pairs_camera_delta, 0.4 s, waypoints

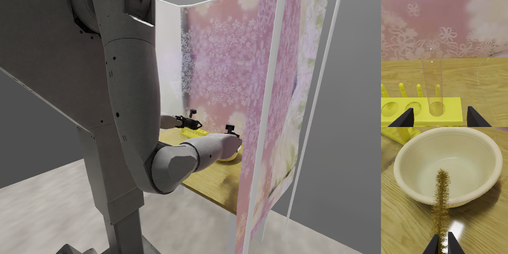R 193 104 1010, 8 20 98, 98 15 -11, 8. L 61 -14 1358, 73 10 68, 64 26 -72, 44. Base. Camera 610, 0 -94 -34

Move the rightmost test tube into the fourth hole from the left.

R: position x=+0 y=+0 z=+0 grip=-8 | L: position x=-3 y=+0 z=+3 rotation rx=+0.1 ry=-0.4 rz=+0.2 grip=+1 | base forward=+0 left=+0 turn_left=+0.0
